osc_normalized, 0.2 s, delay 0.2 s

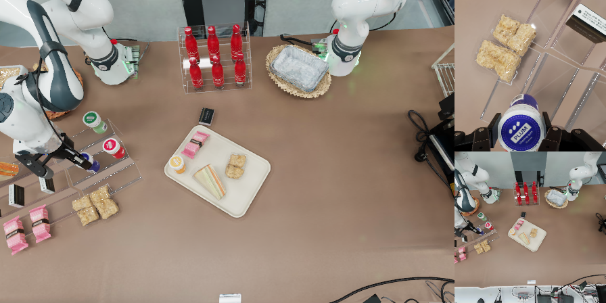R 521 25 200, 1 0 -100, -59 -81 0, 55. Camera 863 541 1051, -38 -2 -92, 4 100 -4

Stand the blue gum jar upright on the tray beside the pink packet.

[0.000, -0.002, -0.009, 0.000, 0.000, 0.000, 0.67]
